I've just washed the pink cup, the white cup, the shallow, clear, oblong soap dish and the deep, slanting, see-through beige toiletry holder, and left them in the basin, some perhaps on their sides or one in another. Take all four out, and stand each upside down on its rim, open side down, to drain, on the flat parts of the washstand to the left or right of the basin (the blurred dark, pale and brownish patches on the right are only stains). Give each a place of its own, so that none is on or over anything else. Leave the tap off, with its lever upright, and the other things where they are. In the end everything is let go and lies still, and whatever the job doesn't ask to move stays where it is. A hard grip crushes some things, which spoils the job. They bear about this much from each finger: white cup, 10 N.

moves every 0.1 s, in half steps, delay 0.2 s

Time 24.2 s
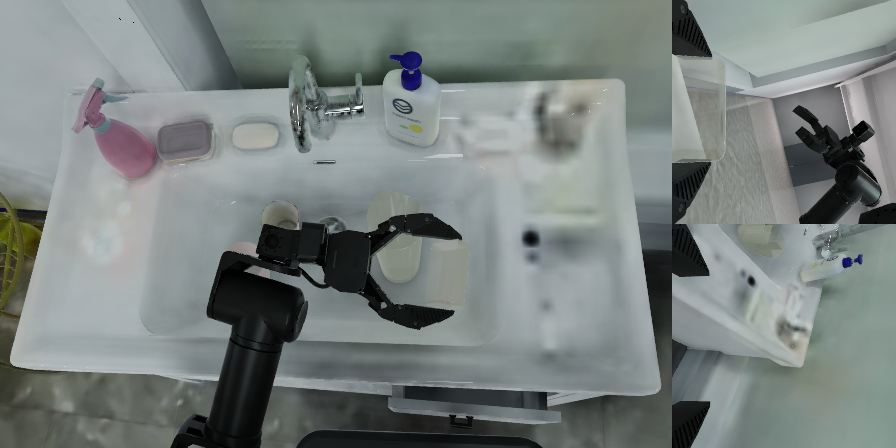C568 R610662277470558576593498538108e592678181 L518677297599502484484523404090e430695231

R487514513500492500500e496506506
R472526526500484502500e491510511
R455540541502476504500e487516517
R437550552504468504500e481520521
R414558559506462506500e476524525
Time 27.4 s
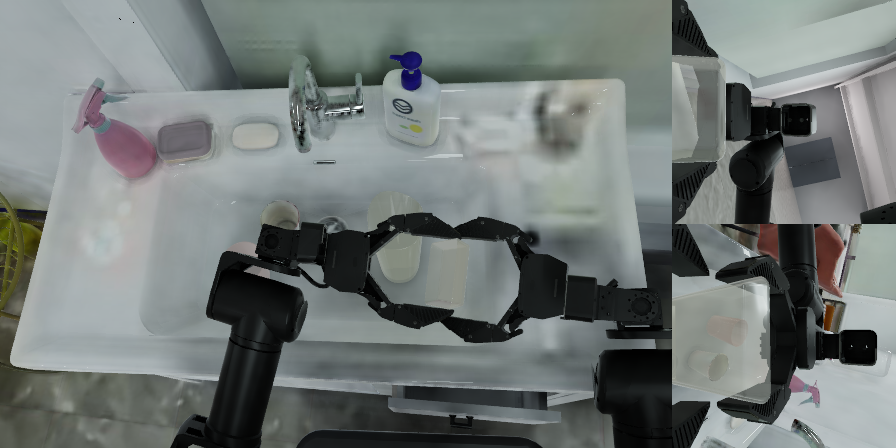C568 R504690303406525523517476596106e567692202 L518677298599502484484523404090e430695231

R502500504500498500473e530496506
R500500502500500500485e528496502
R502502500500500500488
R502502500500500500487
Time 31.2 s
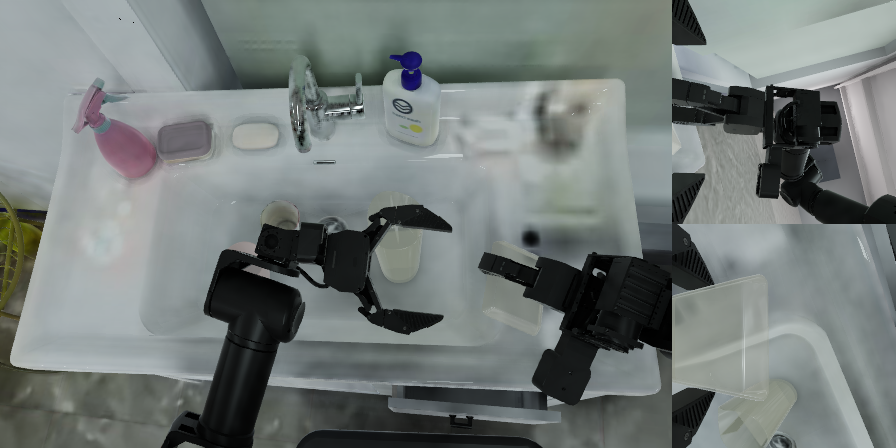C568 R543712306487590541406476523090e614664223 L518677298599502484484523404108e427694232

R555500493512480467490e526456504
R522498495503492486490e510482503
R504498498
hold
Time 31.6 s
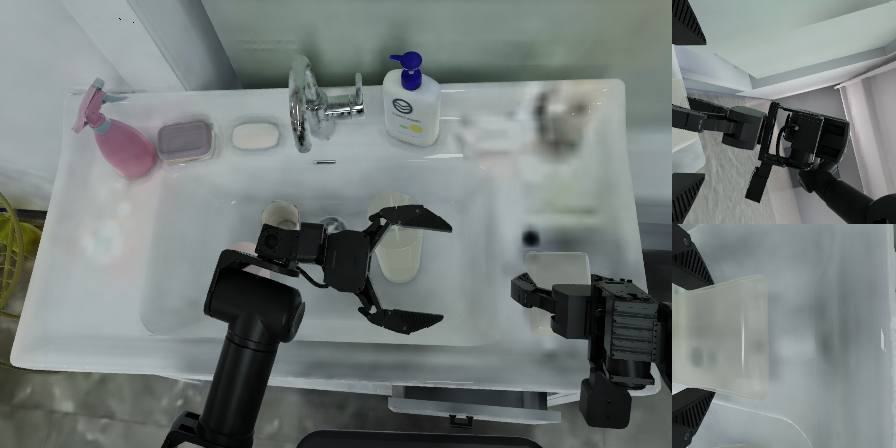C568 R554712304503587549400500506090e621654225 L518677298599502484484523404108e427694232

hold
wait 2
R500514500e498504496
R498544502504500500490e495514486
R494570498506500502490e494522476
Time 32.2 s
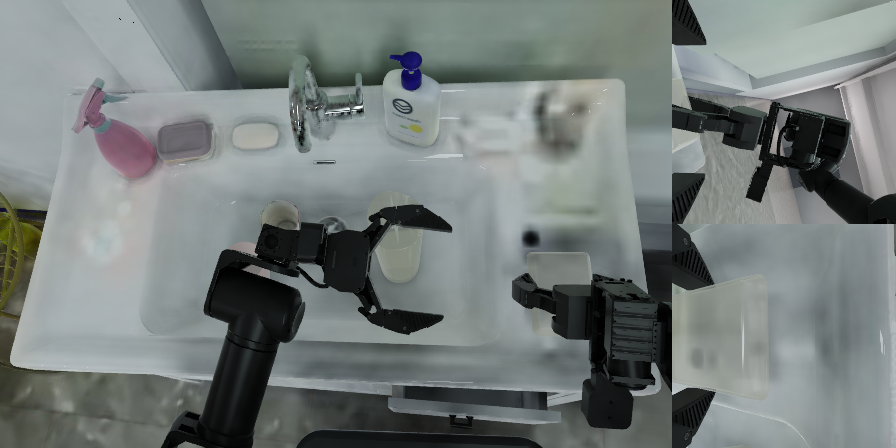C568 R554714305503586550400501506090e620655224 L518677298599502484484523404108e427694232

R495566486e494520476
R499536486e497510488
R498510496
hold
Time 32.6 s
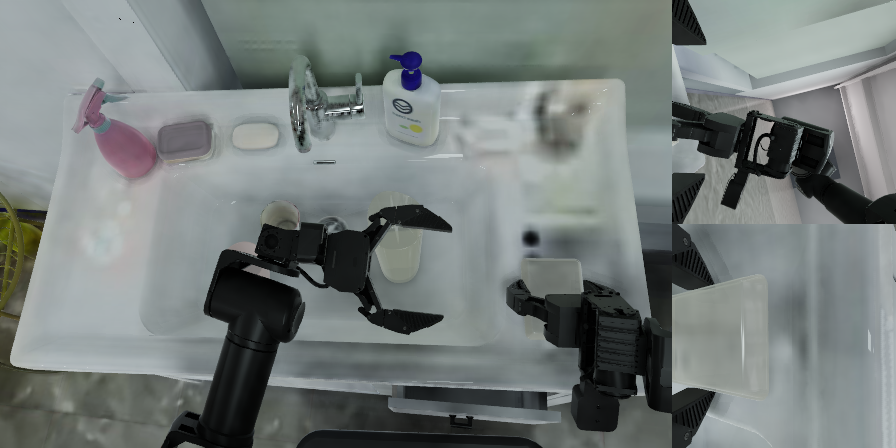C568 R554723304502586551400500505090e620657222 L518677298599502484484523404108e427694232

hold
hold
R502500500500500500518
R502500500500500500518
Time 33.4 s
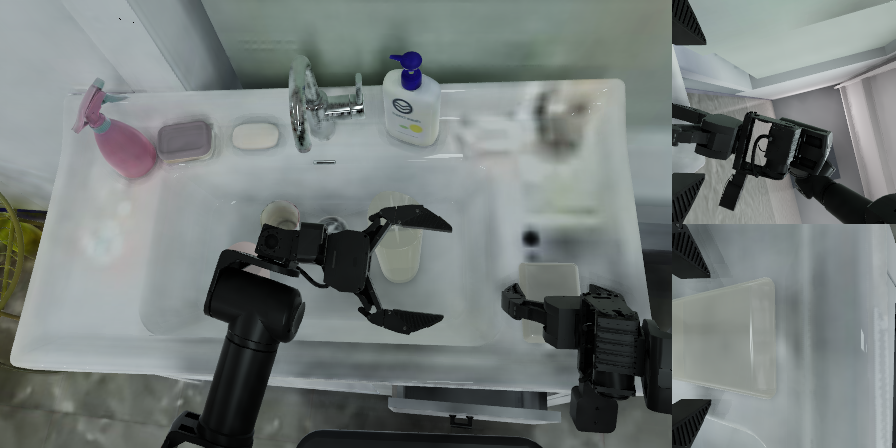C568 R553723304502586551400500505107e620657222 L518677298599502484484523404108e427694232

hold
R500484500e504494502
R500456500e507486508
R500444504e507482510
R500464506e506490506
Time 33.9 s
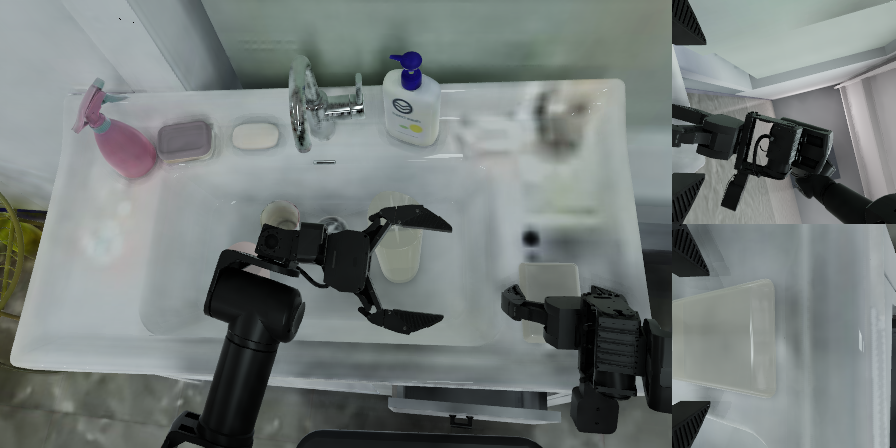C568 R554720304502586550400499506108e620656222 L518677298599502484484523404108e427694232

R500488504
hold
hold
hold
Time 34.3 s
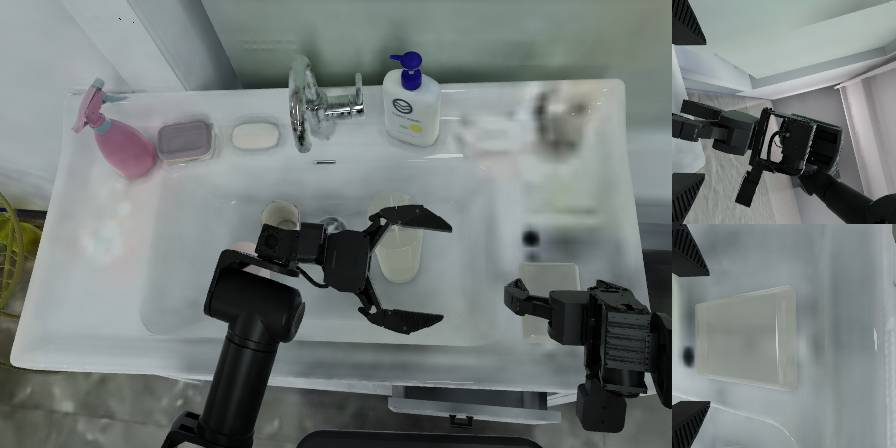C568 R554716304502586551400500506108e621655223 L518677298599502484484523404108e425694232

L487526509497498510500e488498501
L444592533490490535500e458492499
L374666560480476565500e418482495
L293706579475464585500e390468489
L220704581472454596500e378452488
L315610548484470557500e426468493
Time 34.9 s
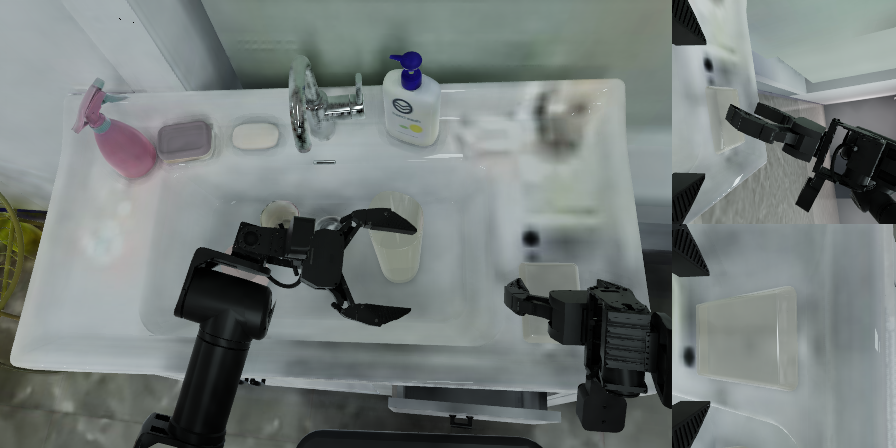C568 R554716304503586551400500506108e621655223 L487712310587549499497504400108e412690231

L301574538487468553500e430462494
L241576538484460569500e418446493
L219546540488456569500e416440495
L324512519493472540500e450460495
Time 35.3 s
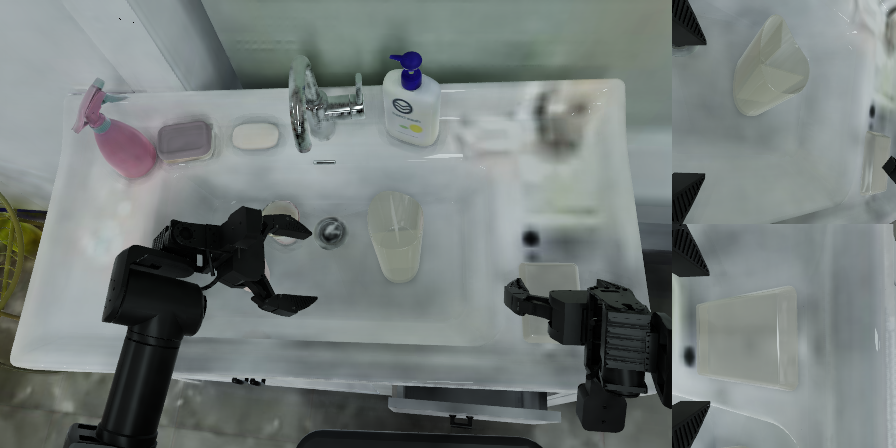C568 R554716304502586551400500505108e621655223 L439730320554583511523498403108e396682230

L432502504497488514500e480484497
L486502499
hold
hold
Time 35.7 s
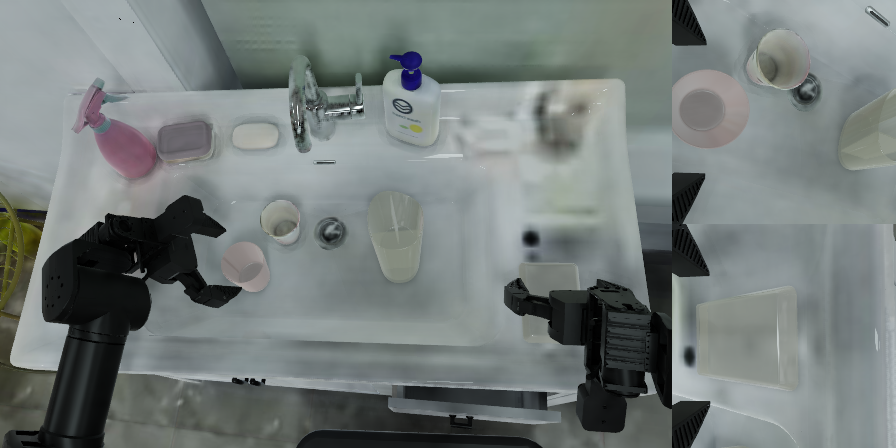C568 R554716304502586551400500505108e621655223 L423731321543589514532499405108e390677230

hold
L506518502e508506502
L522550507498500496500e521516509
L532560506497500492500e525518512
L520534501496500494500e514510507
L506506502
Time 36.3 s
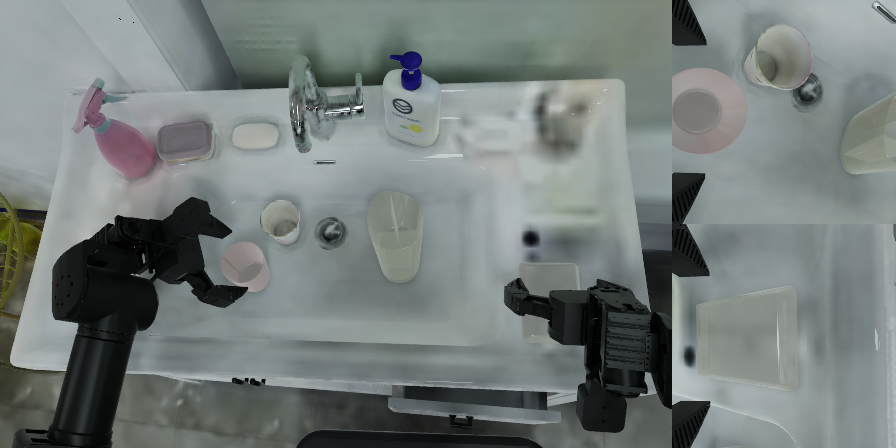C568 R554716304502586551400500505108e621655223 L427738322545588513532497405108e391678230

hold
hold
hold
hold
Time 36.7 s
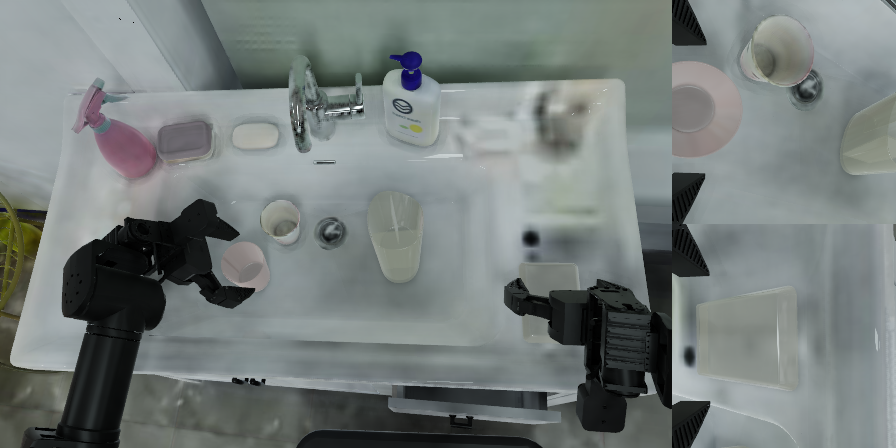C568 R554716304502586551400500505108e621655223 L427739323546588512532497405108e392679231

L502500500500500500460
L500500500500500500460
L500500500500500500461
L500500500500500500476
L500500498500500500487
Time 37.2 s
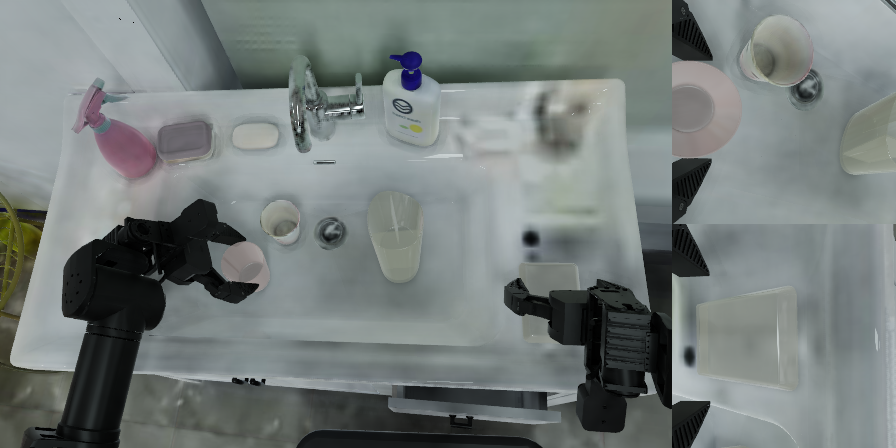C568 R554716304502586551400500505108e621655223 L427739323546588512532497405079e393679231

L500500500500500500487
L500500500500500500487
hold
L550480495503504482490e512512493
L651422481512514445490e544538477
L706364467521520419490e569554462
L652370470520514433490e560544464
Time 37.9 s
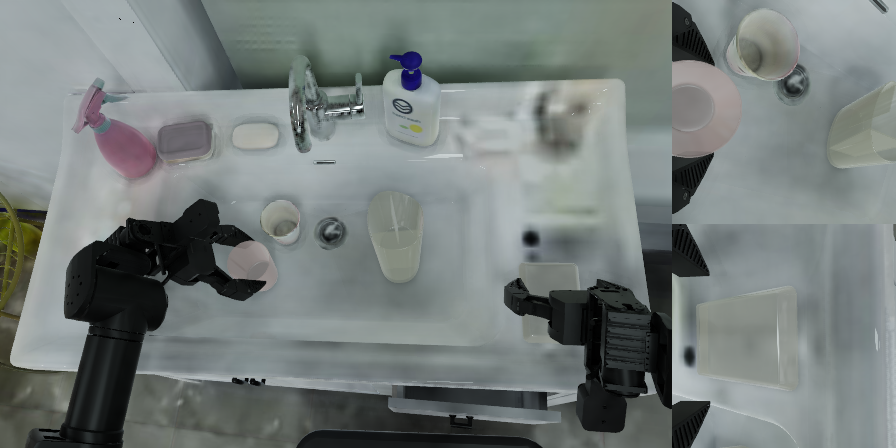C568 R554716304502586551400500505108e621655223 L447728320568572513524494403079e397683229

L557436486510504471490e527518482
L506484498502500494490
hold
hold
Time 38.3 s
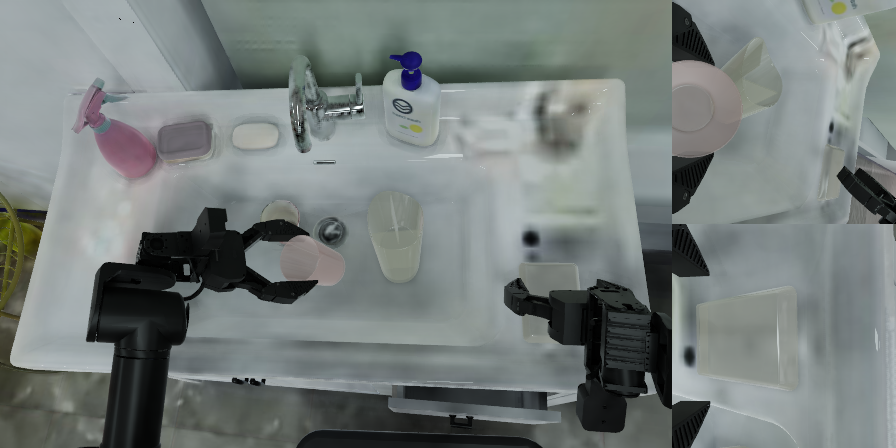C568 R554716304502586551400500505108e621655223 L461717317582556514519495402079e405688224

hold
L537462492507502478490e521512489
L600376476524504435490e574538465
L614308465536500404490e616550445
L564332470531492422490e601536450
L515426489514492467490e548514473
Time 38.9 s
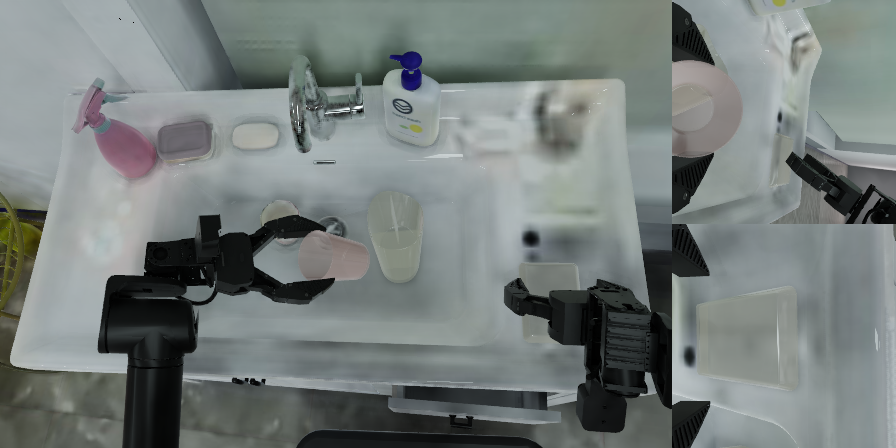C568 R554716304502586551400500505108e621655223 L477693313597516517517503401079e413692221

L500484498502498492490
hold
hold
hold
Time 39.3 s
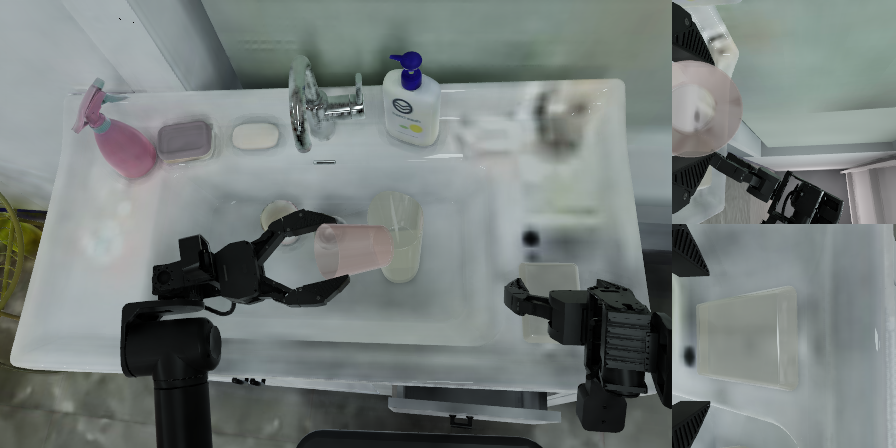C568 R554716304502586551400500505108e620656223 L478684311598500521520506402079e423695216

hold
R480498499497502510500e494508500
R428492495490504533500e480532501
R370476496480510561500e460560501
R342452500475514579500e444576500
R345426506477514585500e436576496
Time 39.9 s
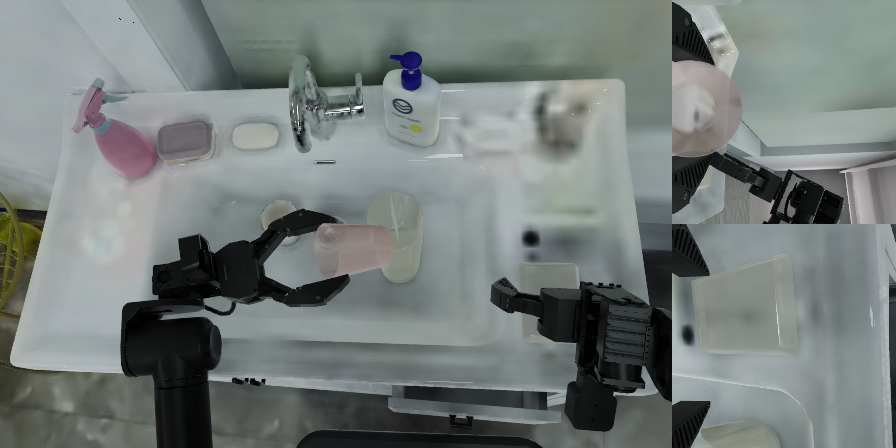C568 R539713303484588545403478509108e616661224 L478684311598500520520505402079e423695216

R379420510479514575500e442564492
R429444510485510549500e458542493
R474478506493506520500e482518497
R496498502
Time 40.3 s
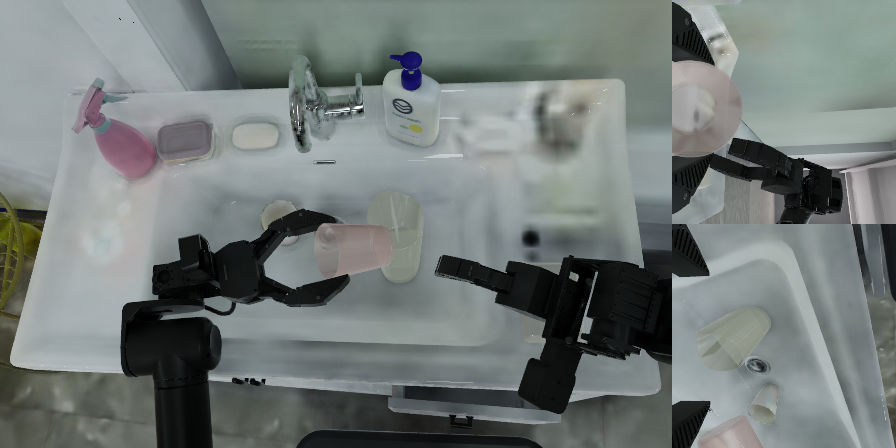C568 R514698305445575536427435523108e607672223 L478684311598500520520505402079e423695216

hold
hold
R500504498
R500504498
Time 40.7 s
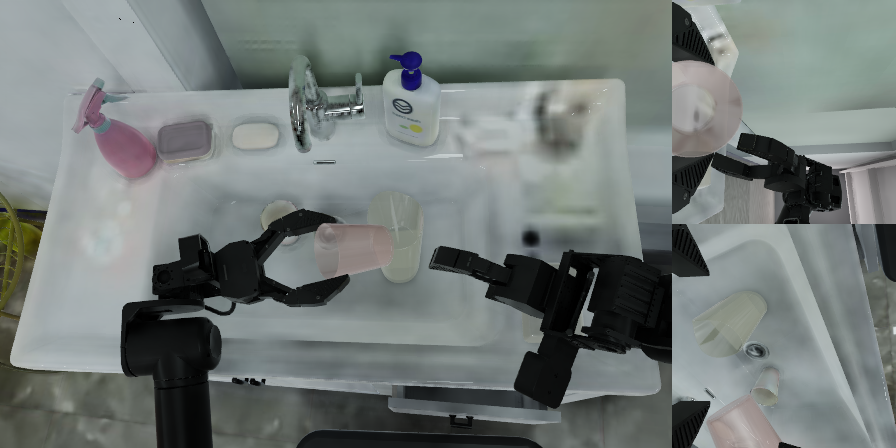C568 R513698305444575535428435524108e604675223 L478684311598500520520505402079e423695216

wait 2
R494500502496502506500e494506500
R476498504483508521500e476522496
R455492509465516542500e450540493
R441486514450522561500e427554487
R437480518439524572500e409560482
R438478522433524576500e399556480
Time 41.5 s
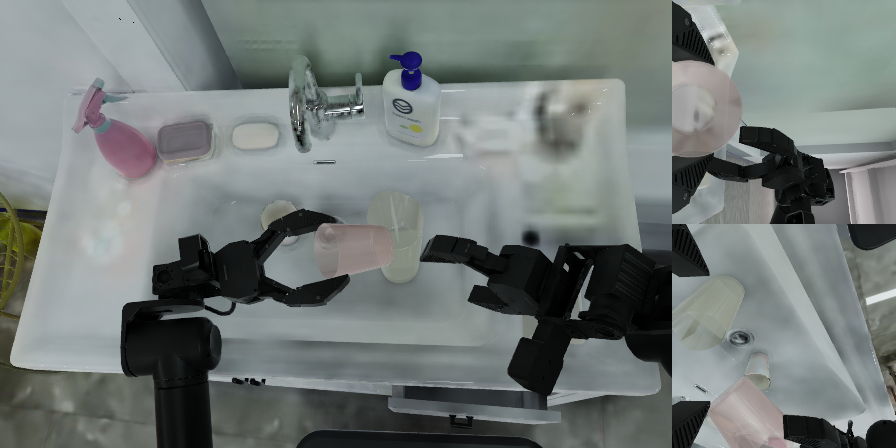C568 R505696306428564526450426545108e596680222 L478684311598500520520505402079e423695216

R446476527435522576500e397548479
R456478525441520570500e405536480
R471486522452514557500e423524481
R485492515470508536500e450514491
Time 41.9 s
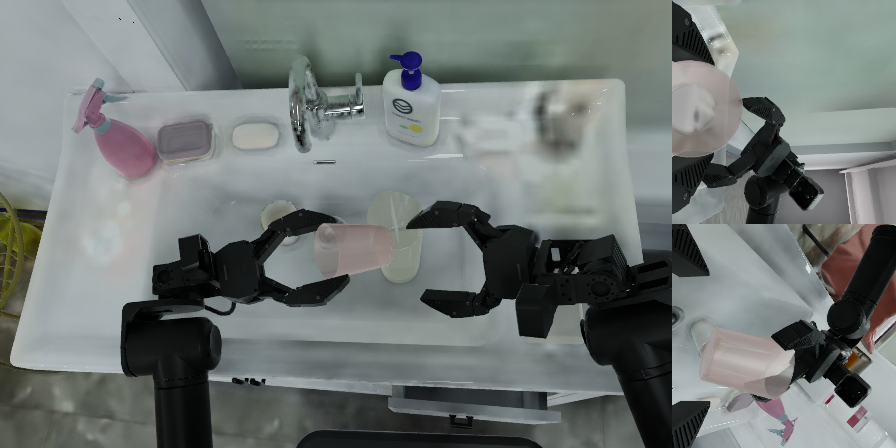C568 R493690310405528516496441581108e579689218 L478684311598500520520505402079e423695216

R495498510487504513500e478504497
R502500504
hold
hold
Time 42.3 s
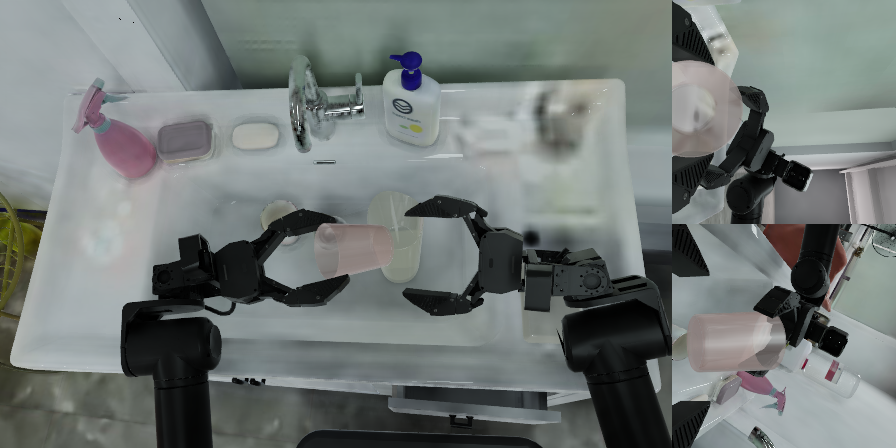C568 R491690311403516517507453588108e570692217 L478684311598500520520505402079e423695216

hold
R475504508e485502509
R427512519e460504524
R409510520e454504529
R443500510e473502518
R486498505
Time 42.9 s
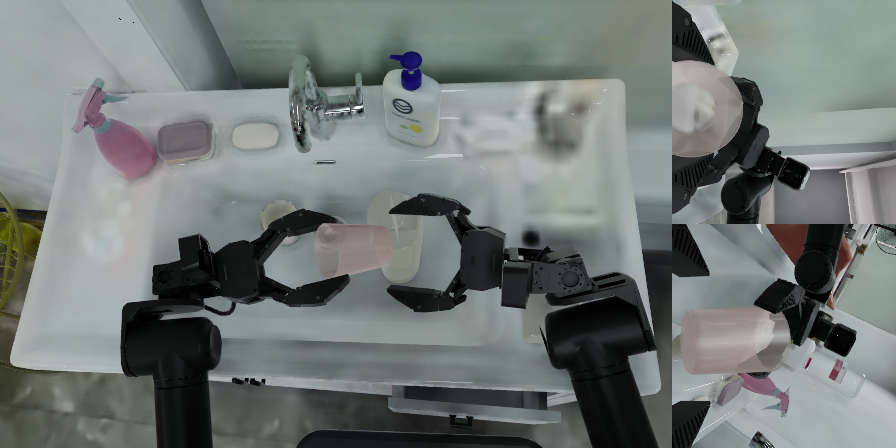C568 R481692314403516517508453588108e567692219 L478684311598500520520505402079e423695216

R500498504
hold
hold
R500498504500502500460
R502496506500502500460
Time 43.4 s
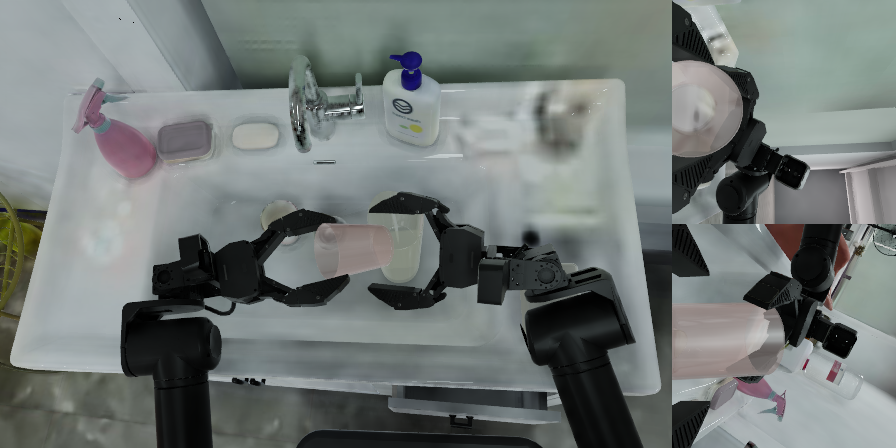C568 R479692314403516517508453588106e565692221 L478684311598500520520505402079e423695216

R500496502500500500460e525496510
R500498502500500500467e525496510
R500500500502498498483
R500498500502500500487
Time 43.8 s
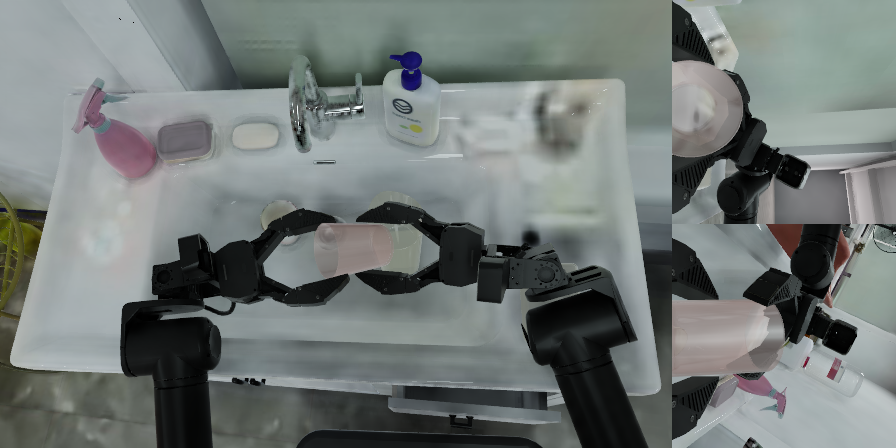C568 R479691315403516517508453588069e566692221 L478684312598500521521506402079e423695216

R500498500500500500487
R500500500500500500487 L502500498500500500530
L500500498500500500530
L500500500500500500526e474494496
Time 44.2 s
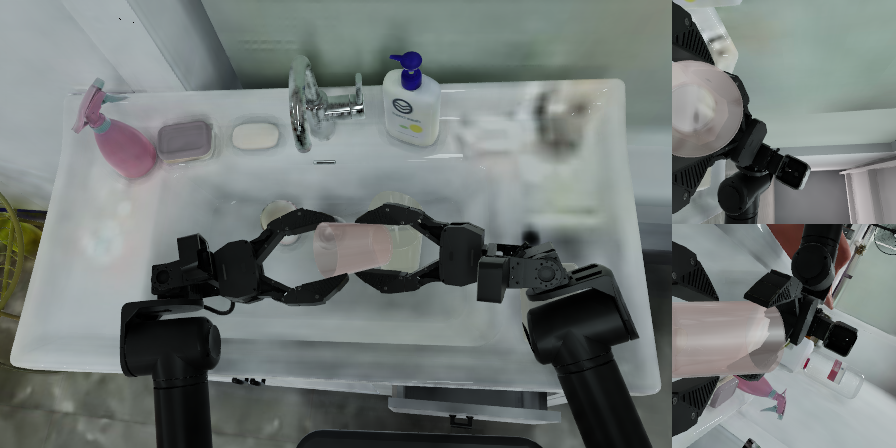C568 R479691315403516517508452588069e567692222 L478684312598500521521505402081e422695216

L498500502502500500512e474494496
L498504500
hold
hold
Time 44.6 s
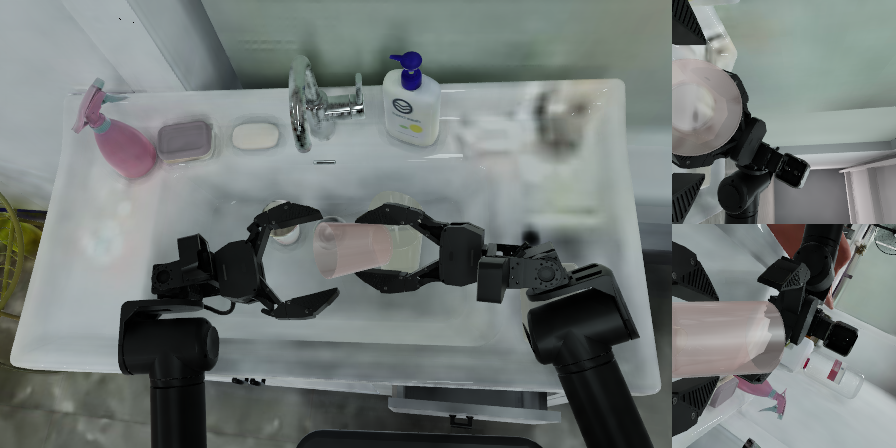C568 R479691315403516517508452588069e567692222 L478684311598500520520506402109e420695216

hold
hold
hold
hold
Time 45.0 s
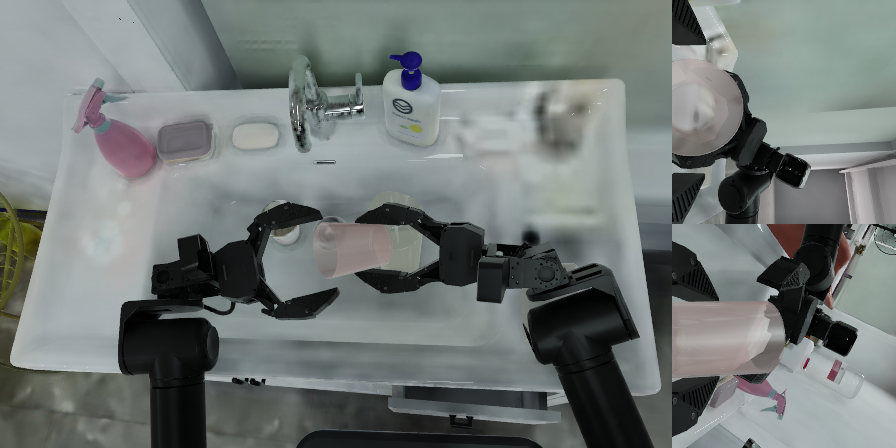C568 R479691315403516517508452588069e567692222 L478684311598500520520506402108e420695216

hold
R498498500504498496490e506498506
R490498499515492483490e518492525
R484502499532486466490e535482548
R484502501549478453490e552470569
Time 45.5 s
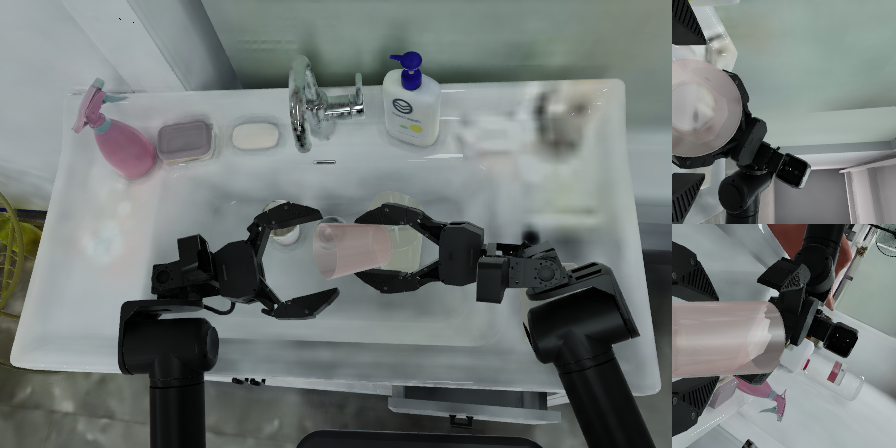C568 R478692315403520516504449586069e570690225 L478684311598500520520506402108e419694216

R496512508560474442490e567454584
R517522519569474430490e578438593
R546532533573474424490e585422589
R577534549575474421490e585408582
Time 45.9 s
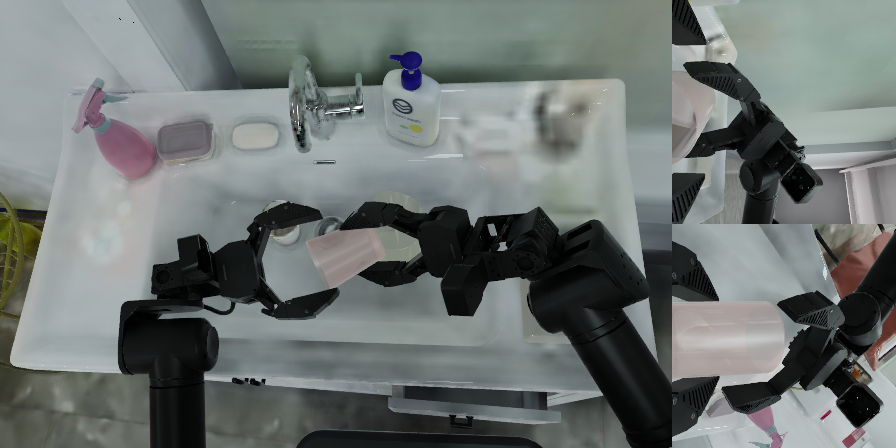C568 R478696316416552516465426558069e582682238 L478684311598500520520506402108e419694216

R608530565573478420490e586398570
R632518574567482422490e581392551
R645504579559486428490e574396535
R644490575550488437490e563406518
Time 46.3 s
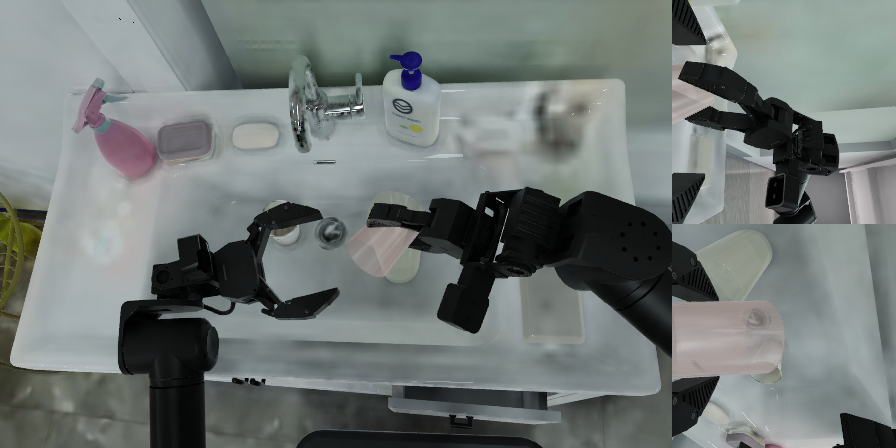C568 R498703328450577539420441513069e598664251 L478684311598500520520506402108e419694216

R630482562541492448490e552420505
R603480547530496462490e540440499
R562486526517498477490e522464499
R523492511507500490490e508484501
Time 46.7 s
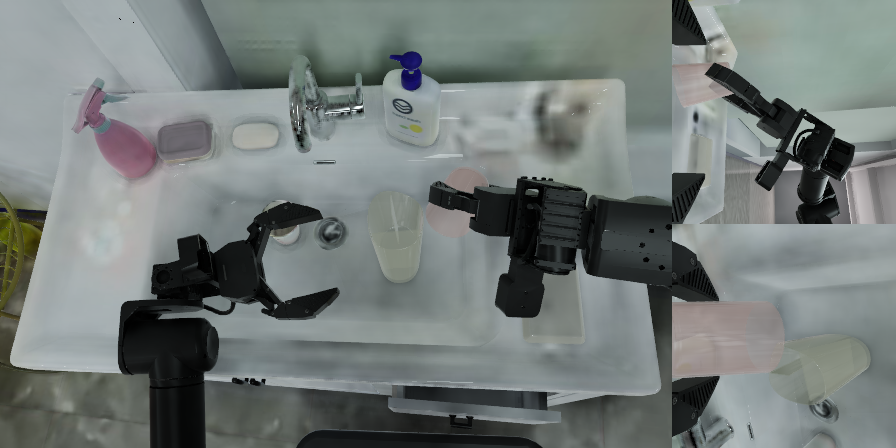C568 R524701341476577559404474495069e608649254 L478684311598500520520506402108e419694216

R502496502
hold
hold
hold
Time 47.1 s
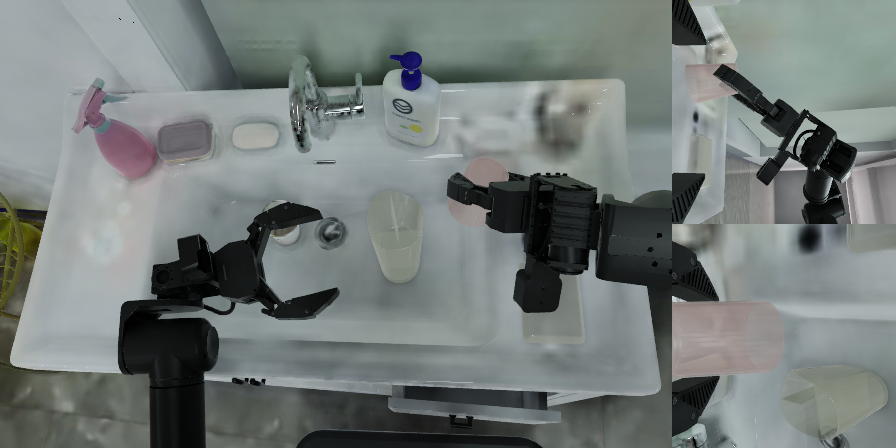C568 R527700342480576561403478494069e611645254 L478684311598500520520506402108e419694216

R526504526506504494490e502494502
R593514578517514479490e504482506
R655516616524524465490e505474508
R640508597520520469490e506478506
R569500544509510487490e502488502
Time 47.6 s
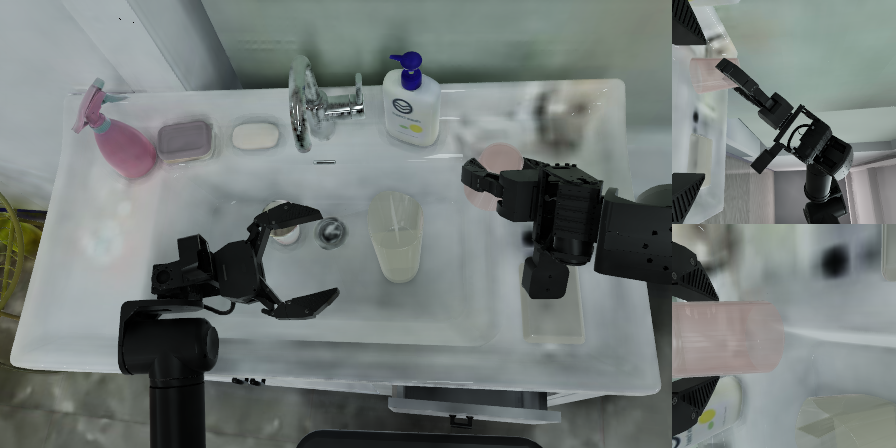C568 R543703355495571570400491501069e611644255 L478684311598500520520506402108e419694216

R517500511
hold
hold
hold
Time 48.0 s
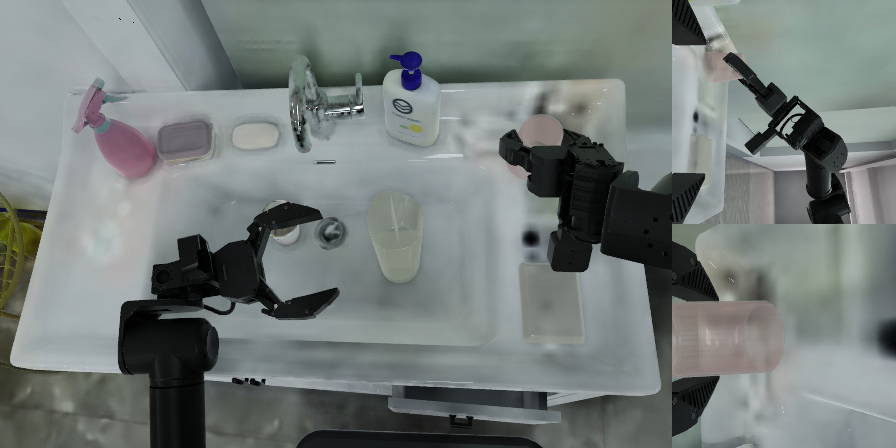C568 R552703361502568573400497505069e611642255 L478684311598500520520506402108e419694216

hold
R500512500e498504500
R500536498e496512498
R500546496e494516498
R501534492e496512498
R500512496
hold
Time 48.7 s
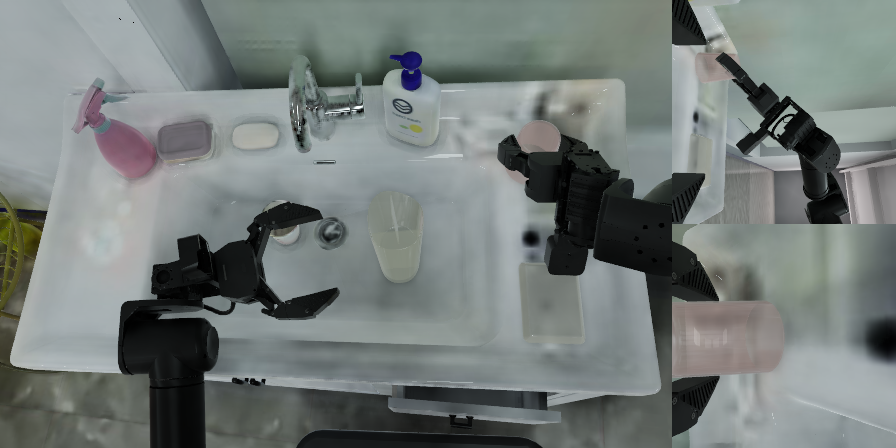C568 R552708361502568573400497505069e611643255 L478684311598500520520506402108e419694216

hold
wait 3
R500502498498500500533
R500502498498500500533
R500500500498500500528
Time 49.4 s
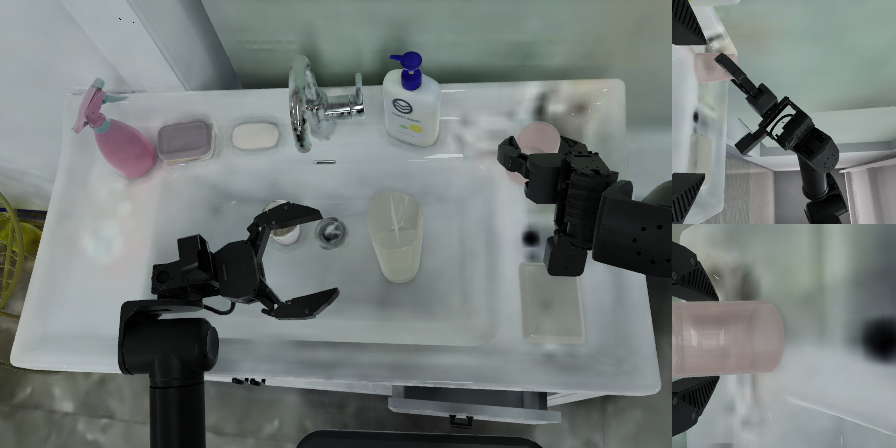C568 R552708361502568573400497505072e611644255 L478684311598500520520506402108e419694216

R500498502500500500513
R500496502
R500496502
hold
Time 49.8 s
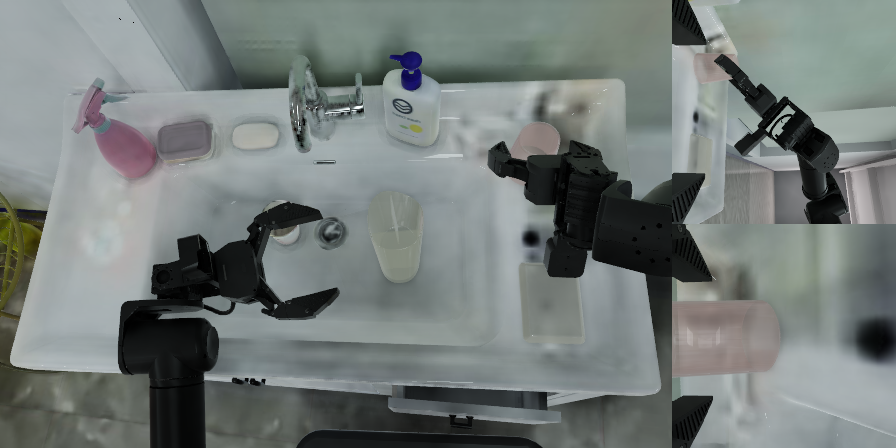C568 R552709361502569573400497505101e610644256 L478684311598500520520506402108e419694216

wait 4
R499504492496500498500e498500504
R492514471489498487500e489500511
R481520447480494475500e479502523
R474516432476488466500e470502530
R476504436478484465500e470500530
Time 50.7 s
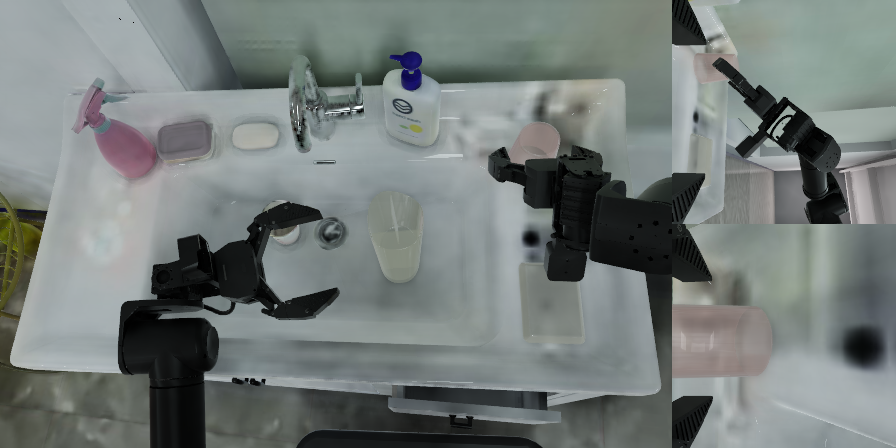C568 R551712353511575565401511503101e608644258 L478684311598500520520506402108e419694216

R483494449486484469500e472500526
R488492469493490480500e483500517
R493496488497496492500e492500507
R494500496
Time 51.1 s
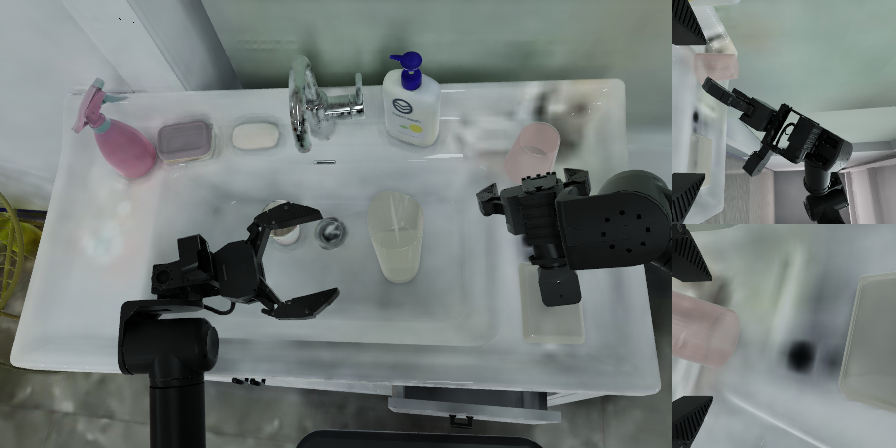C568 R549711344520578560405529494101e604644262 L478684311598500520520506402108e419694216

hold
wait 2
R476514498494502508500e488504507
R417542489478506525500e458514527
R347566478463512544500e425522545
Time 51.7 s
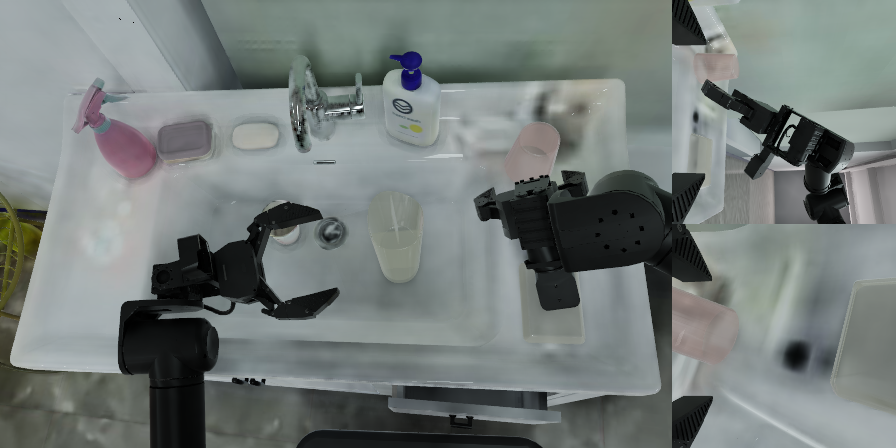C568 R547712344519579558404528493101e600645264 L478684311598500520520506402108e419694216

R311568472457518551500e403526550
R323550473461518546500e403522542
R379528482474514530500e432514526
R450512495489506511500e469504512
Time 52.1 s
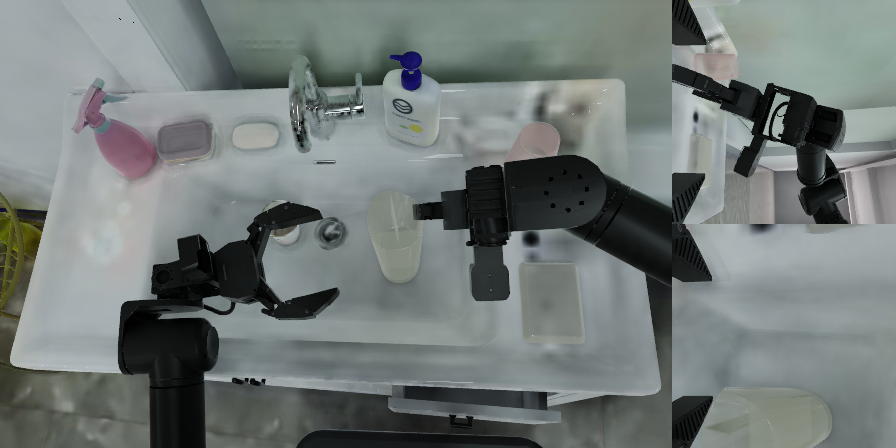C568 R513724338494594533400494501101e588648271 L478684311598500520520506402108e419694216

R492504501
hold
hold
hold
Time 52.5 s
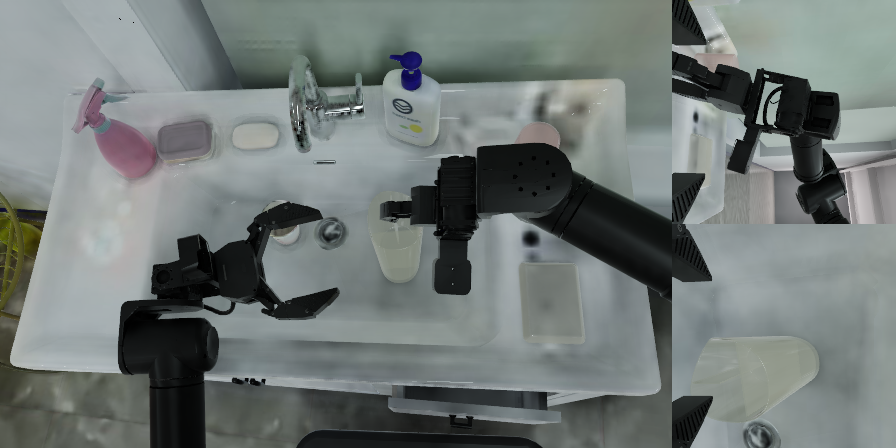C568 R507725338491595529401489504101e582649273 L478684311598500520520506402108e419694216

R500500498500500500460
R500500498500500500460
R500500500500500500460
R500500500500500500460
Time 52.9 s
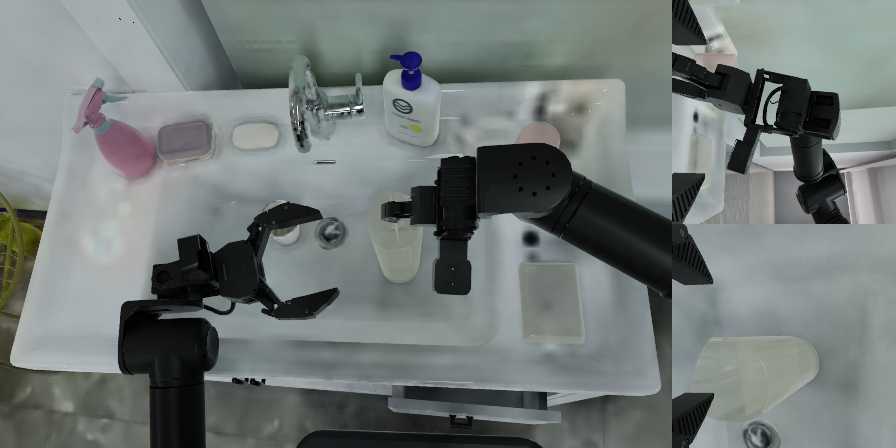C568 R507725337490595529401489504080e582649273 L478684311598500520520506402108e419694216

R500500500500500500461
R500500500500500500471
R500500500500500500484
R500500500500500500494
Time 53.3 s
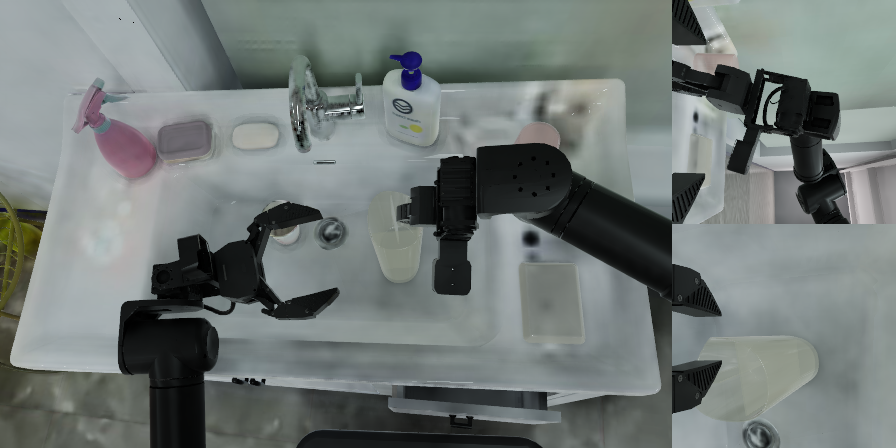C568 R507725337491595529401489504032e582649273 L478684311598500520520506402108e419694216

hold
hold
hold
R497526510504500502500e494510498
